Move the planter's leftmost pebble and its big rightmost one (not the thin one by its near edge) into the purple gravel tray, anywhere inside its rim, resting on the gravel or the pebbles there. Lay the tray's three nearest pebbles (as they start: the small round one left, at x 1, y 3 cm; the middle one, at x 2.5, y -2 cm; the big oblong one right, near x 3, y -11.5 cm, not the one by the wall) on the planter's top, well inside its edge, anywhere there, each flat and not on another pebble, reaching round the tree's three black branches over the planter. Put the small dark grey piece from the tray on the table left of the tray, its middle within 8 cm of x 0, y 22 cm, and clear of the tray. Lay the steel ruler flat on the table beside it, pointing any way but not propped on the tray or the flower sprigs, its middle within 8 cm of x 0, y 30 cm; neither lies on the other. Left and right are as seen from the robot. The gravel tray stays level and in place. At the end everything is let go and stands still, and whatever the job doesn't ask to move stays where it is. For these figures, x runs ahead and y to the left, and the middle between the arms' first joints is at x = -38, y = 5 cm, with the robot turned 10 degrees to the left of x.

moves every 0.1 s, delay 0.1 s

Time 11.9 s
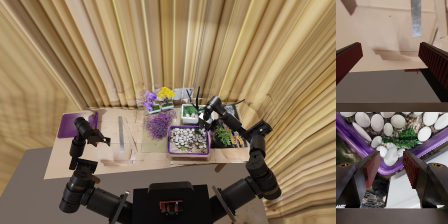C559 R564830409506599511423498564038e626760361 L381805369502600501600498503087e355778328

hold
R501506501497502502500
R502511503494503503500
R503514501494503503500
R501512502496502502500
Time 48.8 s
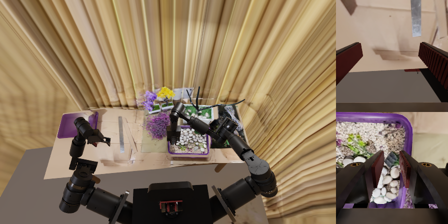C559 R501827378499600494400499503025e575756361 L381805369502600501600498503087e355778328

R436508493505510498490
R455523494503506498490
R473536495
R490536497
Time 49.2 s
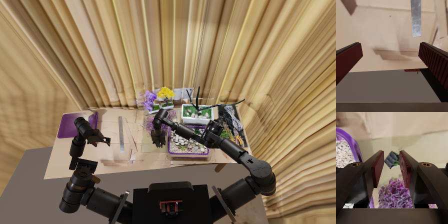C559 R478833376500600500401500513025e555751352 L381805369502600501600498503087e355778328

R497528498
R500519499
R500513499
R500507499
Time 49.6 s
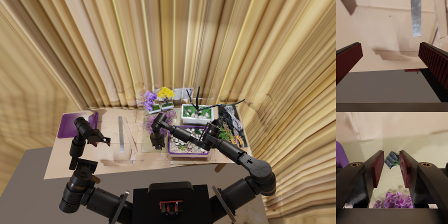C559 R477843376500600500401500513025e552752349 L381805369502600501600498503087e355778328

R500502500
hold
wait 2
R500500500500501500514
R500500500500501500510
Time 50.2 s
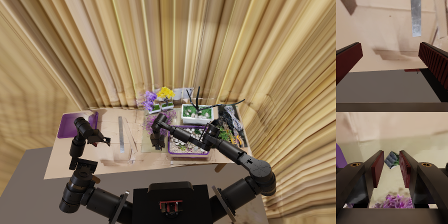C559 R477845375500600499401501514025e552753349 L381805369502600501600498503087e355778328

R500500500500500500509
hold
hold
hold
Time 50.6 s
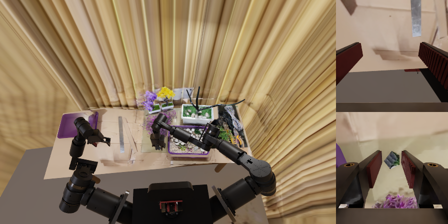C559 R477845375500600499401501514033e552753349 L381805369502600501600498503087e355778328

hold
R500492500 L503502506500499500469
R500484500 L505503512500499500469
R501465500 L511508525500498500476e492487509
R502448501 L516511537499497501495e494483514
R516442503 L518514546499496501506
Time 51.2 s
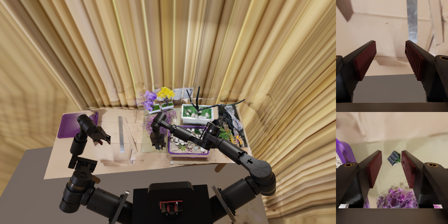C559 R478836375501600499401501514033e554751351 L384807376503600501600497506051e355775331

R531444504501501501500 L522516552500495501500
R550461507501502500500 L523517554500495501500
R562477507500503500500 L524516554499495501500
R569487507500504500500 L520520546499495501500
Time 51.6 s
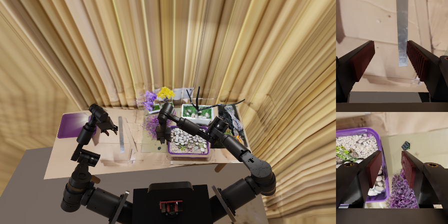C559 R492816376500600500401500516033e565750359 L392814398501600501599499513054e360770340

R570490506500503500500 L517523538500496501500
R571491506500503500500 L510521521
R571491506500503500500 L505517508
R571491506501503500500 L501509501
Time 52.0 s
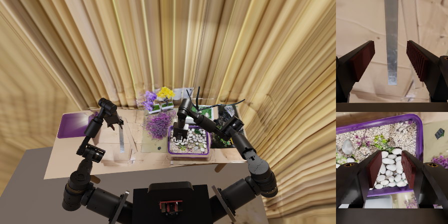C559 R520811380500600500402500520033e589756365 L397822411500600501598500517054e367767346

R570491506501504499500 L499503500
R570491506500504499500e563495498
R570490506500504500500e565492495
R572490506500504500500
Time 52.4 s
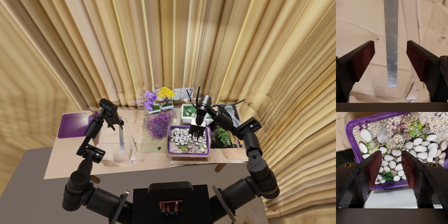C559 R547807383500600500403500525033e613756366 L397824411500600500599500517054e367767346

R571491505500503499500
R567491505500503499500
R563492505500504499500
R545494503500503499500
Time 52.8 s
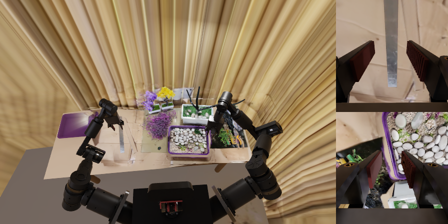C559 R574803386501600499404501528033e636752362 L397824411500600500599500517054e367767346

R529496502
R513499501
R505500500
hold
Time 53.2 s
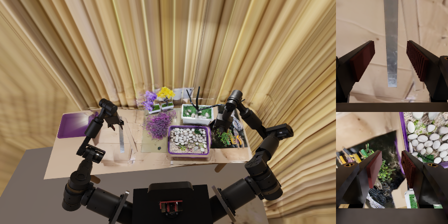C559 R585802387501600500405502530033e646749359 L397824411500600500599500517054e367767346

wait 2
L500507499
L501514499
L501523498
L501529497499499500500
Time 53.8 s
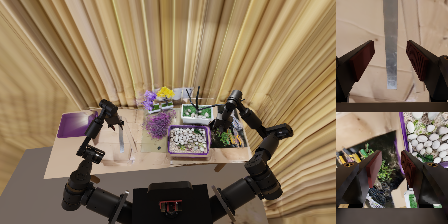C559 R585802387501600500405501530033e646749359 L397827411500600501599500517054e367769344

L500532496
L500531496
L500525497
L500519498
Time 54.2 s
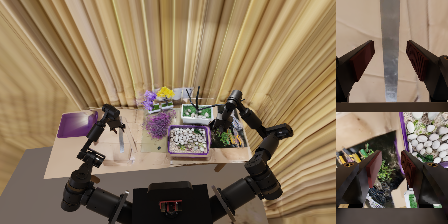C559 R585802387501600500405501530033e646749359 L398839410500600500598500518054e367773341

L500514499
L500511499
L500506499
L500502500
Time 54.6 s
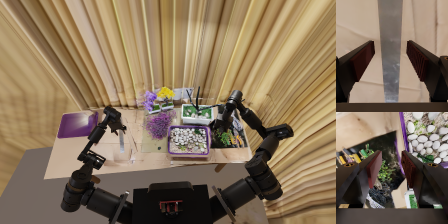C559 R585802387501600500405501530033e646749359 L398845410500600500598500518054e367774339

hold
hold
hold
hold
L500500500500499500460
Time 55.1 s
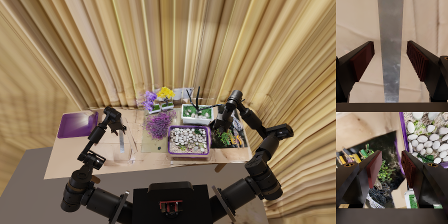C559 R585802387501600500405501530033e646749359 L397845410500600500598500518054e367774339

L500500500500499500460
L500500499500500500460
L500501500500500499468
L500501500500500499468
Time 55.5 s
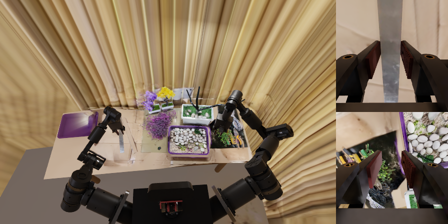C559 R585802387501600500405501530033e646749359 L397845410500600500598500519032e367774339

L501500500500500500468
L501492500
L501485500
L509476495500498500490
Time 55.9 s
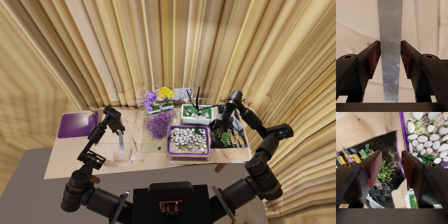C559 R585802387501600500405501530033e646749359 L397844409500600499598500518032e367774339

L519471490501497500490
L536480480501495500490
L549493472500493499490
L558499466500493499490
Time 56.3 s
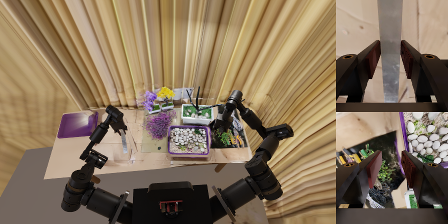C559 R585802387501600500405501530033e646749359 L407835404500600500597500526032e372775340

L559500465500492500490
L559500464500493500490
L558500465500493499490
L546509473500494499490
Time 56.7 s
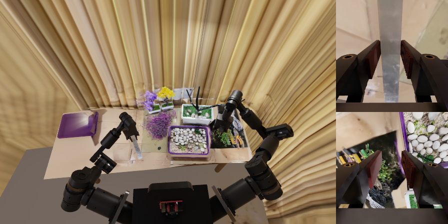C559 R585802387501600500405501530033e646749359 L431835390500600499592500538032e385781337

L535517480500496500490
L518521489
L507521495
L501517498
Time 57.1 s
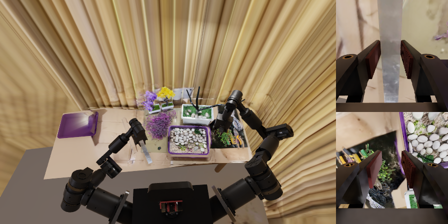C559 R585802387501600500405501530033e646749359 L444842384501600500590499543032e393785333

L499512499
L499506500
Le495498502
Le496498503
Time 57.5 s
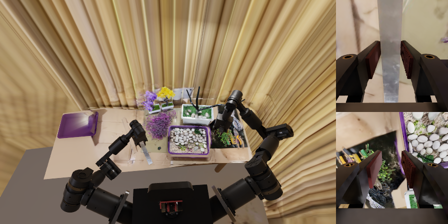C559 R585802387501600500405501530033e646749359 L444845384501600500590499543032e393786332

hold
hold
hold
L500500500500500500516
L500500500500500500516
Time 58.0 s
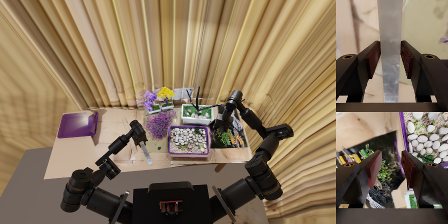C559 R585802387501600500405501530033e646749359 L444845384501600500590499543032e392785332

L500500500500500500515
L500500500500500500507
hold
hold
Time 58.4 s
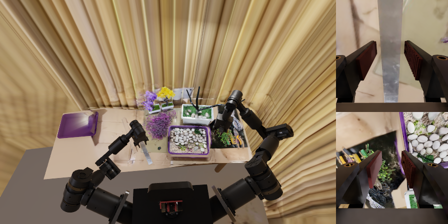C559 R585802387501600500405501530033e646749359 L444845384501600500590499543046e392785332

hold
L500493500
L500487500
L500472500
L499459500
L489450500
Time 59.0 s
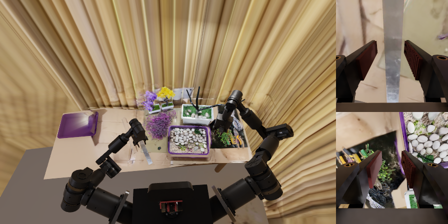C559 R585802387501600500405501530033e646749359 L443837383500600499590501543046e393784335

L480446498
L467453495
L457460492
L455470492
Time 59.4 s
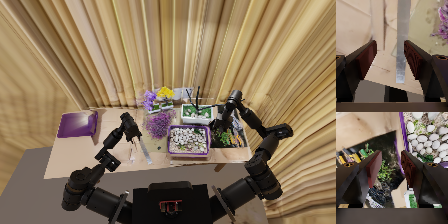C559 R585802387501600500405501530033e646749359 L433817381500600500591500542046e391779340

L459476493e470493505
L471484494e472492505
L480489497
L491496499
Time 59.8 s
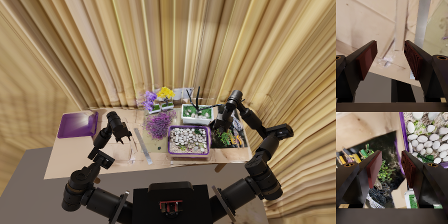C559 R585802387501600500405501530033e646749359 L418809378500600500590500543046e381777342

L497499500
hold
hold
hold
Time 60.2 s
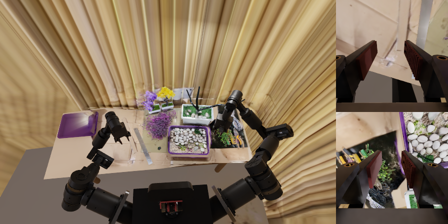C559 R585802387501600500405501530033e646749359 L417808378500600500590500543046e380776342

hold
hold
hold
hold
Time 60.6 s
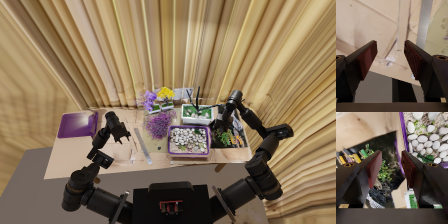C559 R585802387501600500405501530033e646749359 L417808378500600500590500543046e380776342

hold
hold
hold
hold
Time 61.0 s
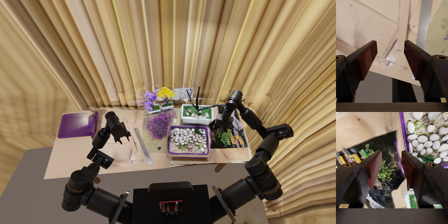C559 R585802387501600500405501530033e646749359 L417808378500600500590500543046e380776342

hold
hold
hold
hold
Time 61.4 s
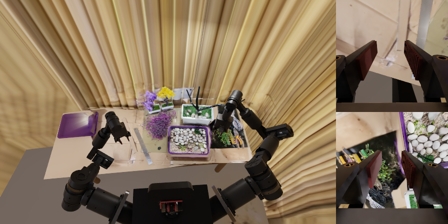C559 R585802387501600500405501530033e646749359 L417808378500600500590500543046e380776342

done
